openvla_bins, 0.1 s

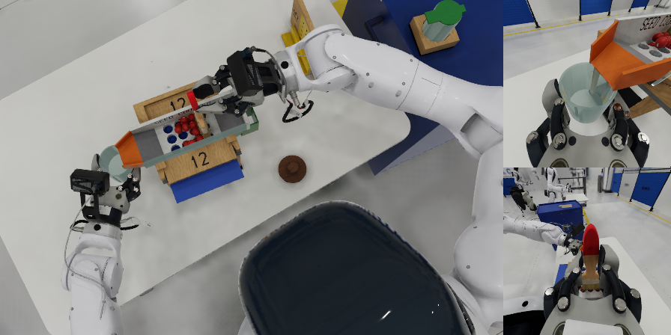R -92 -116 965, -95 31 1, -31 -94 18, 26. L -274 -17 1149, 14 -92 37, 99 12 -7, 75. Camera 1314, 0 -19 -98

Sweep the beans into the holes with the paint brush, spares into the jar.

122 130 127 128 128 128 0 128 128 128 128 128 128 77
